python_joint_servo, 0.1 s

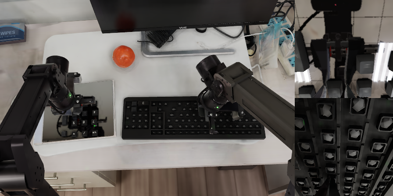R joints 28 106 82 -57 -11 120, 317 -91 25, 0 24 -97, -100 2 0, 0. L joints 2 102 79 -64 0 -1, 331 310 22, -3 0 -100, 5 -100 0, 23. Camera 5 7 867, 40 7 -91, 0 -100 -8
right.servo_j([0.483, 1.855, 1.437, -0.995, -0.196, 2.093])
right.gripper.move(0.000)
left.servo_j([0.037, 1.781, 1.374, -1.125, -0.006, -0.019])
left.gripper.move(0.023)

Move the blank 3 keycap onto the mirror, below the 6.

right.servo_j([0.488, 1.874, 1.428, -0.979, -0.208, 2.087])
left.servo_j([0.032, 1.774, 1.424, -1.186, -0.007, -0.026])
